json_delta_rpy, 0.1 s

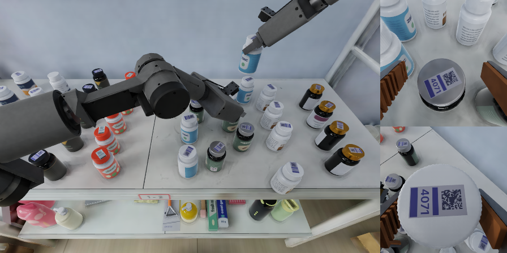R 661 -163 236, 43 49 -76, 75 -66 0, 50. L 577 -126 96, 39 -67 -64, -86 -50 0, 61. Base. Head 0 49. Camera 185 1 453, 66 0 -75, 1 -100 0

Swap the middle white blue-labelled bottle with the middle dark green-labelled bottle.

{"right": {"grip": 0.54}, "left": {"position": {"x": 0.8, "y": 9.8, "z": 13.8}, "rotation": {"roll": 0.4, "pitch": 0.2, "yaw": -0.9}, "grip": 0.89}}
